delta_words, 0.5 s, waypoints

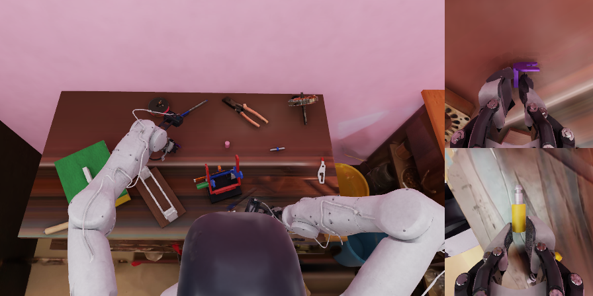R 151 1092 256, -46 87 18, 36 0 93, 16. L -188 1094 544, 16 94 29, 88 0 -48, 6. Camera 1111, 1 90 45, 100 -1 0

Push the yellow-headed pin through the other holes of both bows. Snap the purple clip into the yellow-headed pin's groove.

R left 3 up 71 away 53 tipaway 30 ccw 11 tipright 1 close 16 L right 80 up 177 near 47 tipaway 4 cw 16 tipleft 7 close 6
